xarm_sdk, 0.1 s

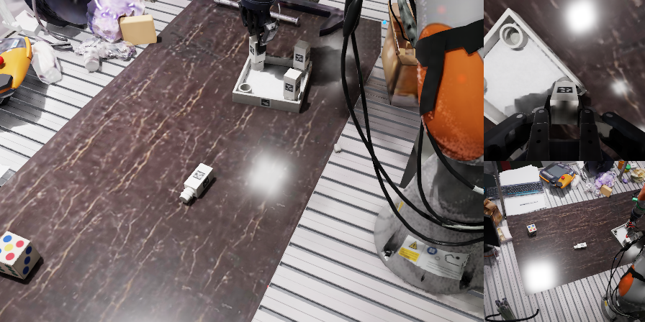R 508 -321 77, 0 0 -100, 85 -53 0, 31. Camera 94 541 756, 31 -57 -76, -89 -45 -3
arm.set_servo_cartesian([508.1, -320.8, 77.4, 180.0, 0.1, 57.9])
arm.set_gripper_position(296)

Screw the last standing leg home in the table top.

arm.set_servo_cartesian([508.1, -320.7, 77.4, 179.9, 0.1, 57.9])
arm.set_gripper_position(0)
